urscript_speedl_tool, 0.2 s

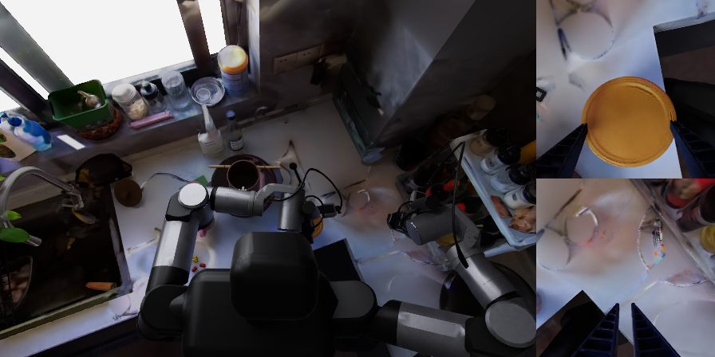R 442 1060 217, 9 97 24, 94 0 -34, 16. L 158 1142 247, 33 94 6, 17 0 -99, 93. Camera 1263, 1 94 34, 100 -2 0

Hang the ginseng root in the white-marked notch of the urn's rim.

speedl(in_tool([0.000, 0.000, 0.000, 0.00, 0.00, 0.00]), a=5) # right
rq_move(215) # right
speedl(in_tool([0.004, -0.002, -0.002, 0.01, 0.00, 0.00]), a=5) # left
rq_move(99) # left
